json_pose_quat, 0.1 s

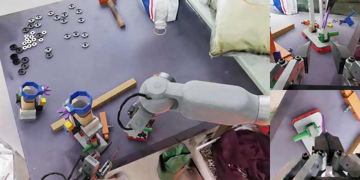R 516 -135 116, 26 11 -96, 79 55 27, 3. L 484 -35 75, 48 -87 -9, -88 -48 0, 34. Camera 107 52 1030, 50 -23 -84, -42 -91 0
{"right": {"position": [0.516, -0.135, 0.116], "rotation": [0.089, 0.462, 0.876, 0.108], "gripper": 0.003}, "left": {"position": [0.484, -0.035, 0.075], "rotation": [0.343, 0.636, -0.376, 0.580], "gripper": 0.034}}

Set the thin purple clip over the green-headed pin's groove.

{"right": {"position": [0.520, -0.134, 0.110], "rotation": [0.131, 0.414, 0.899, 0.058], "gripper": 0.000}, "left": {"position": [0.482, -0.035, 0.074], "rotation": [0.344, 0.636, -0.378, 0.578]}}
